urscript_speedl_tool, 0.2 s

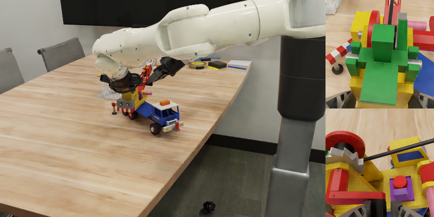R -53 382 1189, -77 63 5, 28 26 92, 12. L -138 392 1123, 11 71 70, 99 1 -17, 41. Camera 529, 0 38 93, 100 1 0

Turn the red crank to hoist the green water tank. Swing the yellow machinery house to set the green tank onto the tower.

speedl(in_tool([-0.029, -0.006, 0.027, 0.00, 0.00, 0.00]), a=5) # right
rq_move(255) # right
speedl(in_tool([0.000, 0.000, 0.000, 0.00, 0.00, 0.00]), a=5) # left
rq_move(173) # left
